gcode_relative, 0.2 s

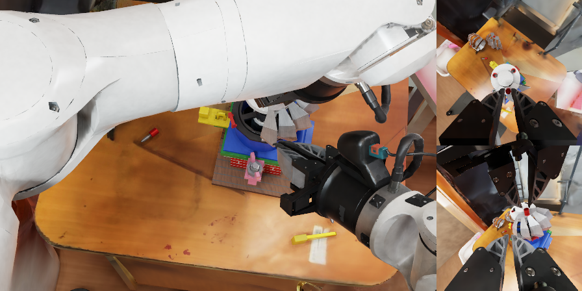R 378 -70 222, 68 57 -47, 46 -82 -33, 8. L 451 -79 250, 26 16 -95, 51 -86 -1, 13. Camera 95 19 924, 39 -1 -92, -2 -100 0

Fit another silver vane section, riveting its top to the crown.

T1 G91 G1 X0.0 Y0.0 Z0.0 A0.0 B0.0 C0.0 S7.2
T2 G91 G1 X-0.8 Y-0.7 Z3.8 A0.0 B0.0 C0.0 S13.6
